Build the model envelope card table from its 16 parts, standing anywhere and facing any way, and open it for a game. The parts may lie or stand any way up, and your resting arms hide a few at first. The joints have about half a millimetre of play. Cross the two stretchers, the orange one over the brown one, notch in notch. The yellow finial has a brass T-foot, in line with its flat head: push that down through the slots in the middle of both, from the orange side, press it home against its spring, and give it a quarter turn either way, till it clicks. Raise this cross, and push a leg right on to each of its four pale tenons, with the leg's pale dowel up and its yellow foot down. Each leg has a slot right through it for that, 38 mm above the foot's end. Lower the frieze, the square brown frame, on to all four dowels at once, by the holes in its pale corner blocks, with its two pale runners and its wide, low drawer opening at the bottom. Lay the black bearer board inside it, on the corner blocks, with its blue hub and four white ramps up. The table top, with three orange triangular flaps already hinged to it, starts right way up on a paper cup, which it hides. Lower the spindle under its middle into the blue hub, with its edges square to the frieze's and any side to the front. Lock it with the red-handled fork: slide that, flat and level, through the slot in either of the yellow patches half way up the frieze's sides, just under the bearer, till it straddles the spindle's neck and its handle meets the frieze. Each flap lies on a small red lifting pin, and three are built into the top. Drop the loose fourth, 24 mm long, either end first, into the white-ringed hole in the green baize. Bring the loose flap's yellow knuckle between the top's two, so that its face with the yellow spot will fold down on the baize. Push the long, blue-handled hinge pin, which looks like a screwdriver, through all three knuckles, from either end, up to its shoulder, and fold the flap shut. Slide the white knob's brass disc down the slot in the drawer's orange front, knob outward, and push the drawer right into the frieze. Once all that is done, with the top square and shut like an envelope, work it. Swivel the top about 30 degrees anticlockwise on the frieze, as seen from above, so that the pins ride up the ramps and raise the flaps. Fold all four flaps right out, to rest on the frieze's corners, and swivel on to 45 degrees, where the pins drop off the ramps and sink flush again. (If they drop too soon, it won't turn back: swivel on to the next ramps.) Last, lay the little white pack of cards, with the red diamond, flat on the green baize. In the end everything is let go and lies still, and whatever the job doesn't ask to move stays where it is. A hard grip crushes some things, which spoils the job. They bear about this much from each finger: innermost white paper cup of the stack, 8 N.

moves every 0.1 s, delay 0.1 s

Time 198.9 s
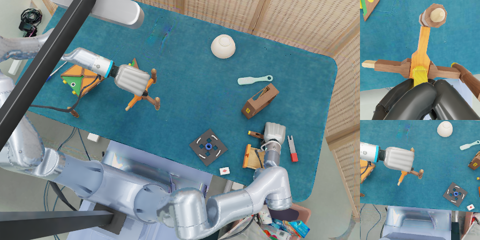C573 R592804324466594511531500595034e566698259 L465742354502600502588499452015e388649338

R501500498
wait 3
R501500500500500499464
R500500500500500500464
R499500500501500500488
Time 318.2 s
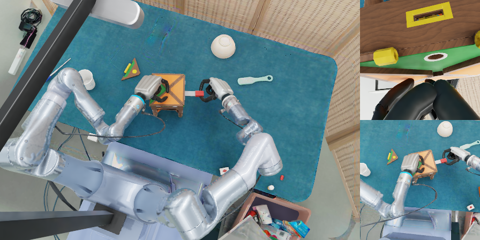C573 R521776363412548500500501600021e558690281 L488766358576565491521489597014e415700342

R491499500 L499502499
R491499500 L499502499
R491499499 L499502499
R495500499 L500502499
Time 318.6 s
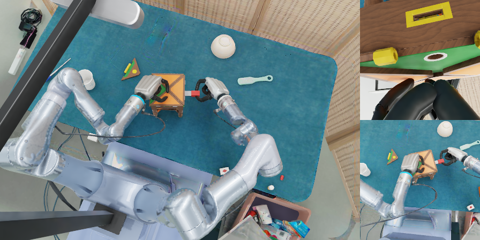C573 R518775363412548500501501600021e558690280 L488766358576565491521489597014e415700342

R495500500 L500502499
R493500500 L499502499
R493500499 L499502498
R493500499 L500502498
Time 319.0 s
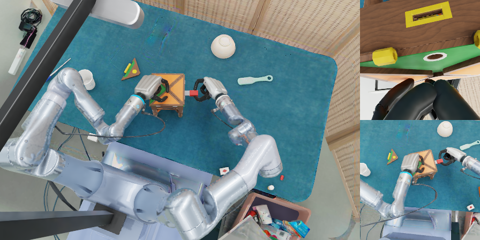C573 R517775363412548500501501600021e559691280 L488766358576565491521489597014e415699342

R494500499 L500502498
R494500499 L500502498
R496500499 L500502498
R497500499 L500502498
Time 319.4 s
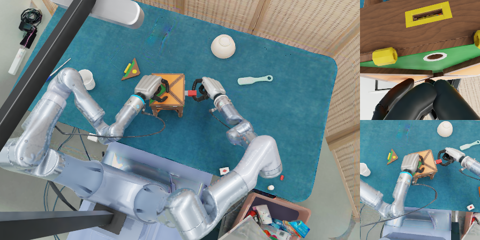C573 R516775363412548500501501600021e559691280 L488766358576565491521489597014e415700342

R498500499 L500502498
R498500499 L500502498
R498500499 L500502498
R498500499 L500502498
L500502498
L500502498
L500502498
L500502498
L500502498
L500502498
R497500500 L499502499
R494500500 L499502499
R495500500 L499502499
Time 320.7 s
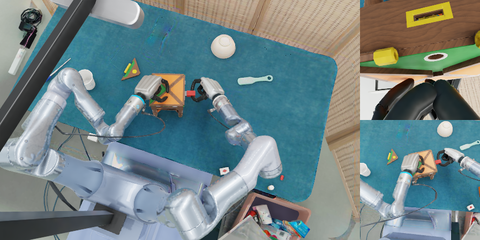C573 R514775363412548500500501600021e559691279 L488766358576565491521489597014e415700342

R495500500 L500502499
R493500500 L500502499
R494501500 L499502499
R495501500 L499502499
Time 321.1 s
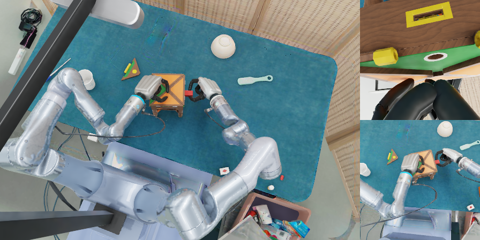C573 R511775363412547500500501600021e559692279 L488766358576565491521489597014e415700342

L499502499
L500502498
L500502498
L500502498
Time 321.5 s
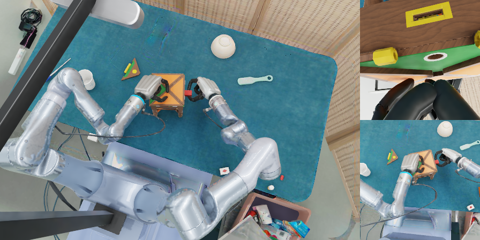C573 R511775363412547500501501600021e559693279 L488766358576565491521489597014e415700342

L500502498
L500502498
L500502498
L500502498
L500502498
L500502498
L500502498
L500502498
L500502498
R500500500500500500522 L500502498
R500500500500500500522 L500502498
R500500499500500500517 L500502498
R503499502501500500505 L500502498
R504498502 L500502498
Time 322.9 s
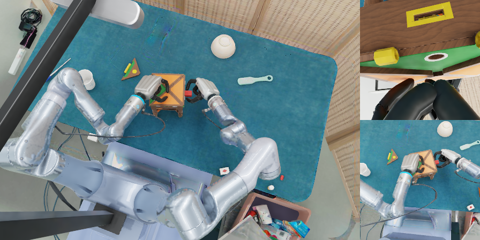C573 R510775363411546499500502600033e559693279 L488766358576565491521489597014e415700342

R504499502 L499502499
R502499501 L499502499
L499502499
L499502499
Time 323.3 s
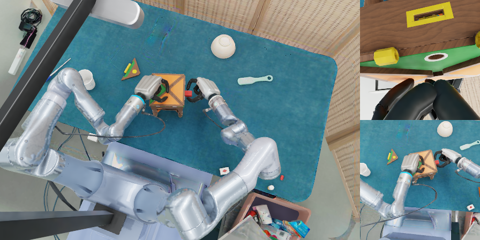C573 R510775363412547500500501600033e559693279 L488766358576565491521489597014e415700342

L499502499
L499502499
L499502499
L499502499
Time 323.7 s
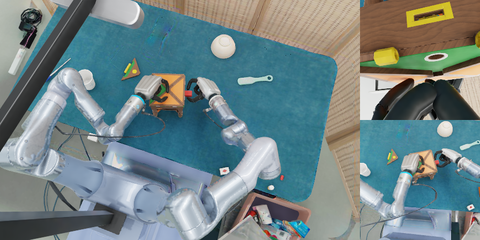C573 R511775363412547500500501600033e559692278 L488766358576565491521489597014e415698342

L499502499
L499502499
L499502499
L499502499
L499502499
L499502499
L499502499
R506490500 L499491499
R511481500 L499480499
R519477496500505499500 L489474506
R524479490499509498500 L478475513
R516485490498508502500 L481485512
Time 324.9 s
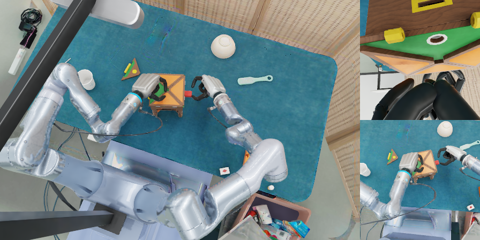C573 R518768361413550505506501600033e562686275 L483759359575566489522491597014e411694344

R513491488498509503500 L481491514
R517496483499511500500 L475494517
R520497480498514501500 L469494523
R520499478498513500500 L471494522
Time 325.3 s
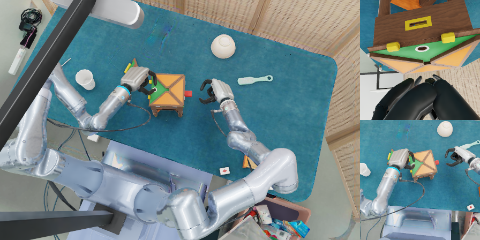C573 R525765356415549517521502598033e566681269 L474758365575566490521491597014e400688346

R520500478498513500500 L472495523
R521501478498513500500 L472495523
R521502476498513500500 L470494521e474477496
R522503476498513500500 L469492519e474476494
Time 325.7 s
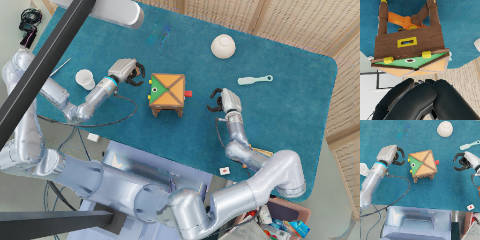C573 R533765347419550531538504592033e567676265 L462757372575565490521491597014e387680345

R521504476498512500500 L469491518
R521504476499512499500 L469489515
R522504475499513499500 L467488514
R521505475498513500500 L468487513
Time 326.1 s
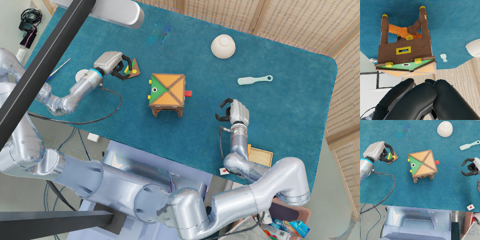C573 R542766338427552544553505584033e568676260 L449754378575565490521491597014e377671341

R521506475498513500500 L468486510
R522506475498513499500 L467484508
R521506475498513499500 L467484507
R519507475498513500500 L468483504
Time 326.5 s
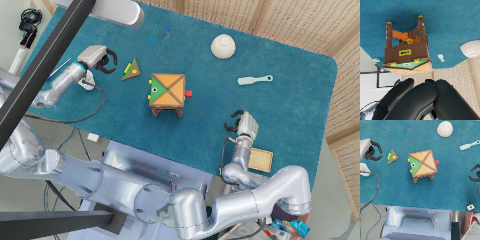C573 R551768329436554555568505573033e569677255 L436749381576565490521491597014e367661333

R520508474498513500500 L468481502
R520508475498513500500 L469481500
R519508475498513500500 L468484504
R519509475499513500500 L467486507
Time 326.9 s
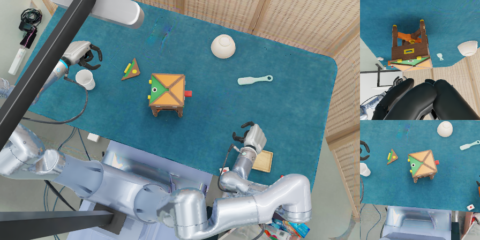C573 R560770319448556565580506560033e570680251 L423743381576564490520491597014e361653325

R519509475499513499500 L468487509
R520510475498513500500 L469488510
R520510475498513500500 L468489513
R520509476498513500500 L469491512502501501500
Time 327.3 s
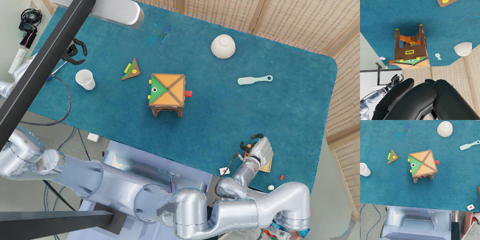C573 R568774309461558572590506544034e570684247 L409739386576564491520491598014e359648319

R520509476499513499500 L484494506502502501500
R522510475499514499500 L497497501
R519510478499513500500 L503498500
R520510479499513500500 L502498501
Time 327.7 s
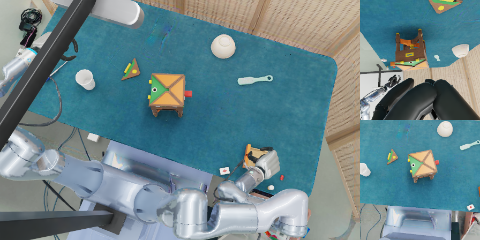C573 R577777300476560577596505527034e570688243 L405738387576565491521490597014e358647317

R521511477499514499500 L502498501
R519510478498512499500 L502498501
R518511479498512500500 L502498501
R522512478499514499500
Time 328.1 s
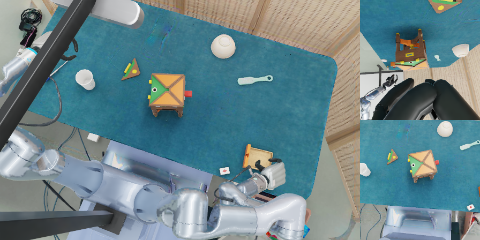C573 R585781291490561578599504510034e569692241 L405738387575565491521490597014e358647317

R518511480499513499500
R518512481499513500500
R521514480499515500500
R517513482499512500500
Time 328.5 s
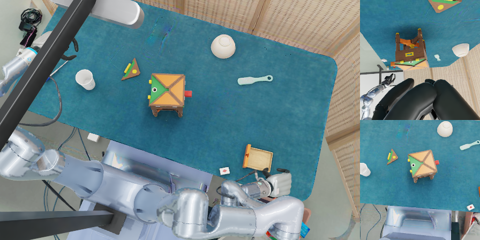C573 R594785283506563577599502490034e568696240 L405738387576565490521489597014e358647317

R515513486499511499500
R515514486499512499500
R513513488499511500500
R509509494500507500500
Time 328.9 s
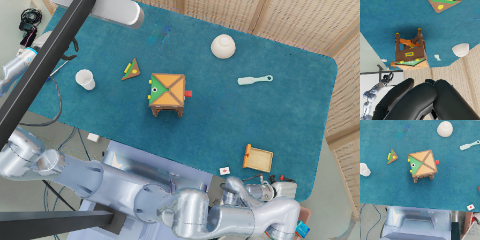C573 R600790277519564574597501475034e567700240 L405738388576565490521489597014e358647317

R506510498500505500500
R504512500500505500500
R503511501500504501500
R502509501500503501500
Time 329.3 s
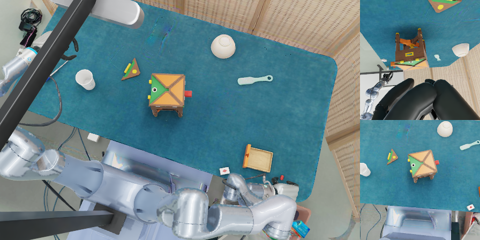C573 R603794276524564573595500468034e566703241 L405738388576565490521489597014e358647317

R502508500500503501500
R501508501500503501500
R501508501500503500500
R501508501
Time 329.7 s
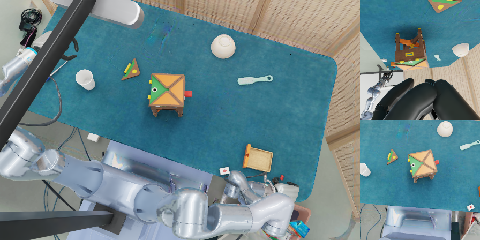C573 R604796276527564571594499465034e565705243 L405738388576565490521489597014e358647317

R499506500
R499503501
R498502501
R498502501
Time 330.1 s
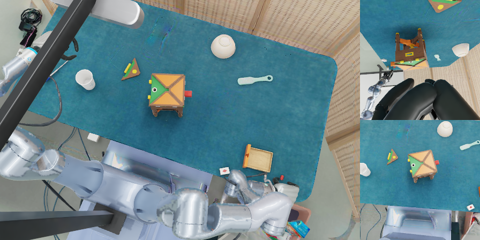C573 R605797276528565571593499464034e564706243 L405738388576565490521489597014e358647317

R498502501
R497502501
R498501501
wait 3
R500506503500502500493
R501511505500502500493
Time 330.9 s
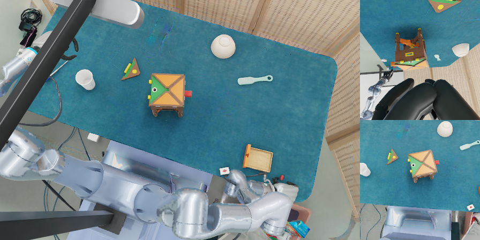C573 R604798276528565571593500463034e564707244 L405738388576565490521489597014e358647317

R502511506
R502506503
R502505502
R501506503500501500500
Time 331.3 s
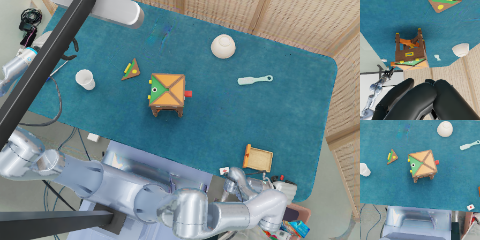C573 R605801278529564571593500462032e562710246 L405738388576565490521489597014e358647317

R501507504
R501505503
R501505502
R502506503500501500500
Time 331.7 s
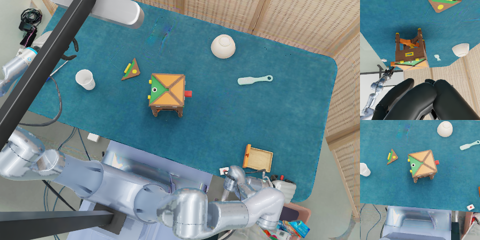C573 R605804279529564570592500462032e561712247 L405738388576565490521489597014e358647317

R501504503
hold
hold
hold
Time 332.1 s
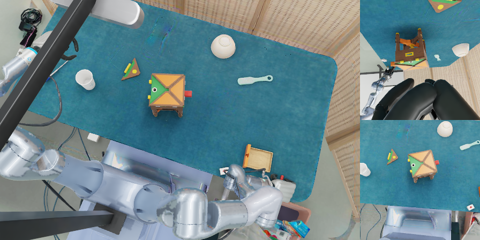C573 R605805279530565570592500461032e561712248 L405738388576565490521489597014e358647317

hold
R500500499500500500471
R500500500500500500471
R500500500500500500495
R500500500500500500495
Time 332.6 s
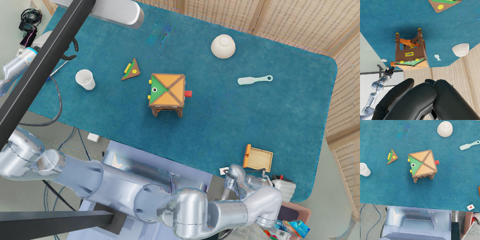C573 R605805279530565570592500461009e561712248 L405738388576565490521489597014e358647317

R500500500500500500495
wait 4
R500488499
R500476499
R502467513498497496495
R501467528496494494495
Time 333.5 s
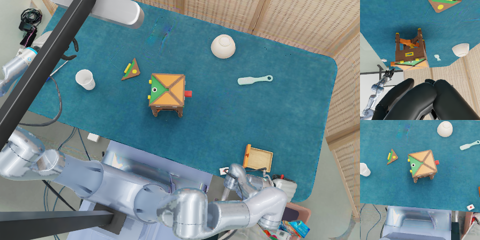C573 R605797280530565569593498462009e563709249 L405738388576565490521489597014e358647317

R496473538497491493495
R494479535497491492495
R491483533495491492495
R494490522497494495495
